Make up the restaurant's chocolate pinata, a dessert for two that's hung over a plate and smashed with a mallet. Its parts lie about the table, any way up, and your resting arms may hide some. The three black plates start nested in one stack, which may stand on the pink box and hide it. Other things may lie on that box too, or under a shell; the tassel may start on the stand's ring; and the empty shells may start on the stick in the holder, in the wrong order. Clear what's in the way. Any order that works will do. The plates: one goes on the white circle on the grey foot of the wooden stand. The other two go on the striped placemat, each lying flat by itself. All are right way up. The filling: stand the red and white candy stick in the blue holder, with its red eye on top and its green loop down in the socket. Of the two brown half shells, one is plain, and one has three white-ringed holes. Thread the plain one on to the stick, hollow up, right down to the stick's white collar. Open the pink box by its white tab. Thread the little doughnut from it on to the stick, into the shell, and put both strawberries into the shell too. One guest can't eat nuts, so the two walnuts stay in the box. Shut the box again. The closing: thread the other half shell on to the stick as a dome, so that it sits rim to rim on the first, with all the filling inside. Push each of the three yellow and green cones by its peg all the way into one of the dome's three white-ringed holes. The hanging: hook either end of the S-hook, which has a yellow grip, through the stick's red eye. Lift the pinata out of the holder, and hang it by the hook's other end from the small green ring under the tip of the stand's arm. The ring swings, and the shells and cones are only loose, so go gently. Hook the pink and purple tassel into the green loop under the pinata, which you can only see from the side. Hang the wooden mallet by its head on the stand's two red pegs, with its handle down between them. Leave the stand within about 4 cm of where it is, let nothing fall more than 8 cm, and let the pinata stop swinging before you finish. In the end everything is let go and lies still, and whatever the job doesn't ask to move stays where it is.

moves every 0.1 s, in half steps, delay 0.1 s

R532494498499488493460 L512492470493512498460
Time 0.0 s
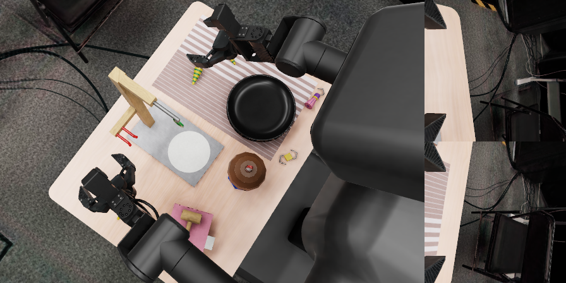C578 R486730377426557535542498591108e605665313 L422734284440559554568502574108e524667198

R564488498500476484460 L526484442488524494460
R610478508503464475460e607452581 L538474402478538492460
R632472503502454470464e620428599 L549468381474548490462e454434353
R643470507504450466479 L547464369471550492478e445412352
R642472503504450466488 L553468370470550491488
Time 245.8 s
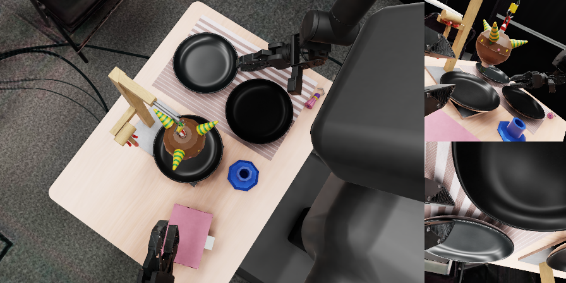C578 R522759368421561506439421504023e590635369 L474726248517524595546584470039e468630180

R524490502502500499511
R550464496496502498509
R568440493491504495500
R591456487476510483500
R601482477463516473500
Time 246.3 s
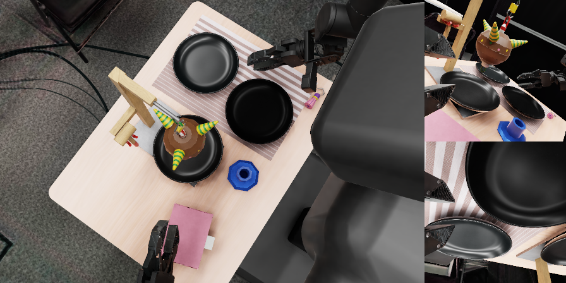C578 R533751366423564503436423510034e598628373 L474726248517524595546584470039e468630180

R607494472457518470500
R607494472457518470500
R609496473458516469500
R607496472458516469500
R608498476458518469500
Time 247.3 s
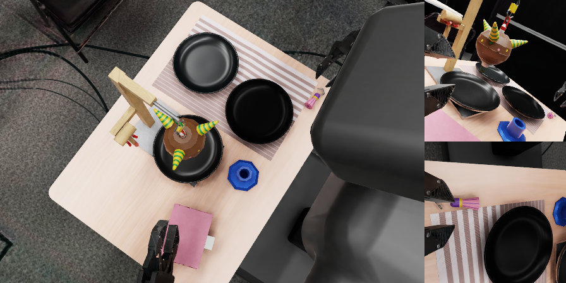C578 R585749351459583461425493566034e614615374 L474726248517524595546584470039e468630180

R518504484492500493500
R505504491
R497500492e490504503
R499500496
R494502492
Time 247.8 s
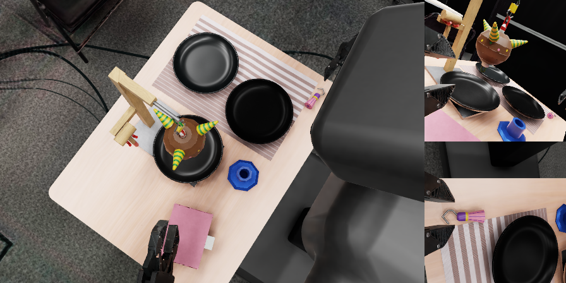C578 R590749350462583458426500567034e613617374 L474726248517524595546584470039e468630180

R491502495
R493502495
R493502495
R493502495
R493502495
R492502493
R494502492
R494502492
R494502492
R494502492
R494502492
R495502494
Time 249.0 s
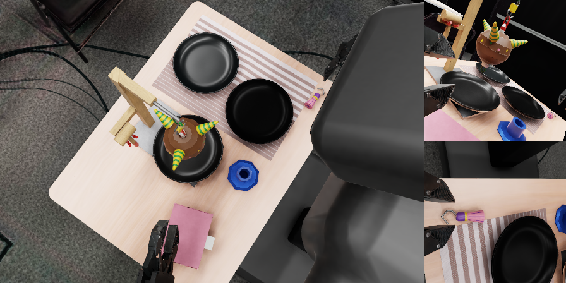C578 R590749349462583458425500566034e612617374 L474726248517524595546584470039e468630180

hold
hold
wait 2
R489518489
R477536477
R476542473
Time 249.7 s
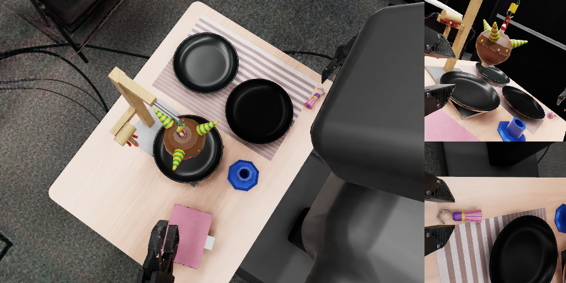C578 R588752348462582458425500567034e611619374 L474726248517524595546584470039e468630180

R482540476
R488534481
R490528485
R494520492
R495514497
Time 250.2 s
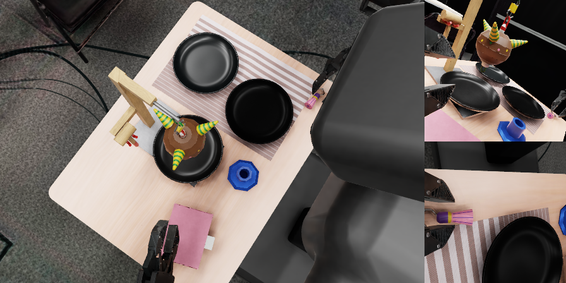C578 R583760342462582457425500566034e605627372 L474726248517524595546584470039e468630180

R497506500
hold
hold
hold
hold
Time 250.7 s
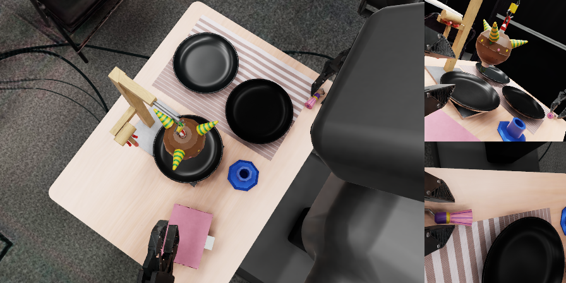C578 R583761342463582457425500566034e604629371 L474726248517524595546584470039e468630180

hold
hold
hold
hold
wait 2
R500500500500502500466
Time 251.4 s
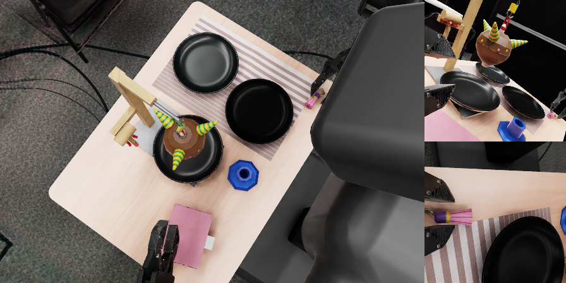C578 R583761342462582457425500566034e604629371 L474726248517524595546584470039e468630180

R500500500500502500466
R500500500500500500476
R500500500500500500484
R500500500500500500484
R500500500500500500484
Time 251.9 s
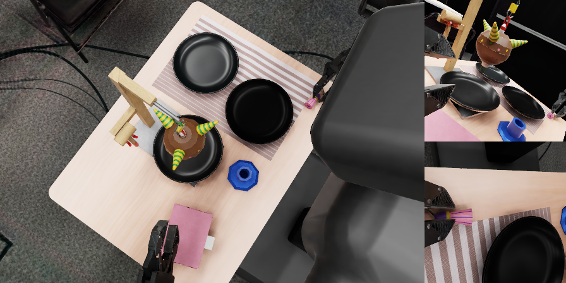C578 R583761342462582458425500567017e604629371 L474726248517524595546584470039e468630180

hold
hold
hold
hold
hold
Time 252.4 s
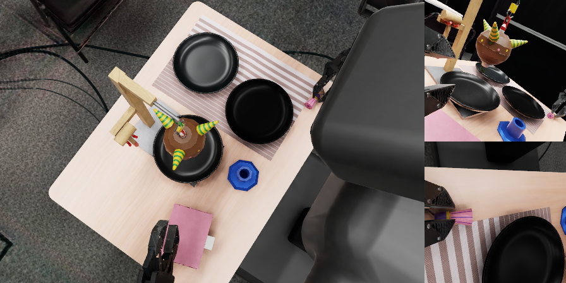C578 R583761342462582458425500567017e605628371 L474726248517524595546584470039e468630180

hold
R500478500
R500454500
R499438506505492503490
R494436505512482509490
R480446500515468516490
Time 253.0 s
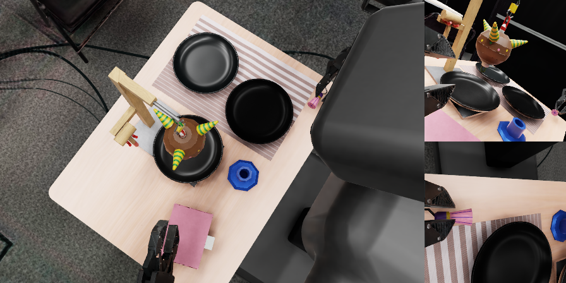C578 R583753340464583457421498561017e608620374 L474726248517524595546584470039e468630180

R475456497519460521490
R467462493522458521490
R463464488521460524490
R452464484521460527490
R451468483521460527490
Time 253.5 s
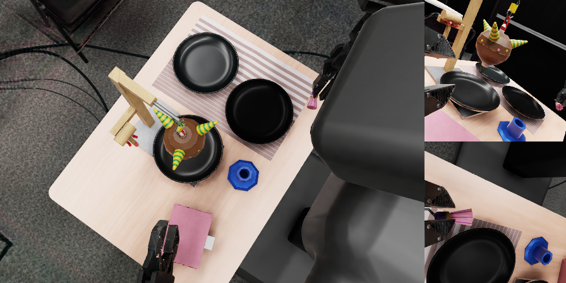C578 R576744337466584457407474524017e614609376 L474726248517524595546584470039e468630180

R441470480522462528490
R437472478522464528490
R429474471522464531490
R424478471524466534490
R416482464526468536490
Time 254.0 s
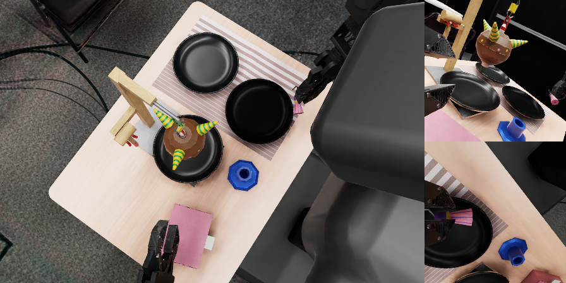C578 R561738332458582462416449482017e615607376 L474726248517524595546584470039e468630180

R409484455526470536490
R403492451527474535490
R401498448530476535490e418552508
R394504443534482537490e404574497
R395510440536486536490
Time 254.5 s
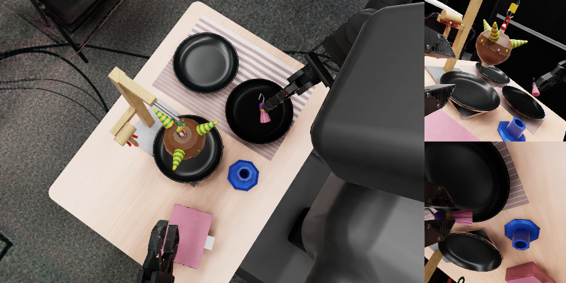C578 R535736324440575474443436448017e601616376 L474726248517524595546584470039e468630180

R395518437536494530490
R390522444539500530490
R389524439539504528490
R390532444540510525490
R391530445540514522490
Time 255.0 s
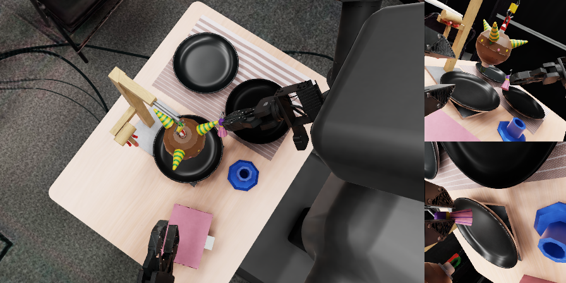C578 R506740314421562500460448424017e578641363 L474726248517524595546584470039e468630180

R397530449540516519490
R425520460525512513490
R452512471515508509490
R481506492508504504490
R492500493e511508491
